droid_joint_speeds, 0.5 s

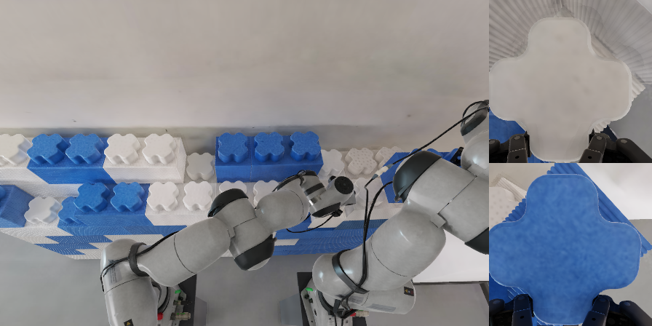R joints -15 13 -40 -106 10 115 -15, 364 -785 1172, 0 0 -100, -71 -71 0, 57. L joints -67 65 5 -70 -1 143 -21, 366 -380 832, 13 -9 -99, -69 -72 -2, 57. Camera -80 21 2019, 50 -3 -86, -2 -100 2

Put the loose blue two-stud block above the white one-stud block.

[0.00, 0.00, 0.00, 0.00, 0.00, 0.00, 0.00, 0.81, 0.01, 0.12, 0.00, 0.10, 0.00, 0.02, 0.00, 0.82]
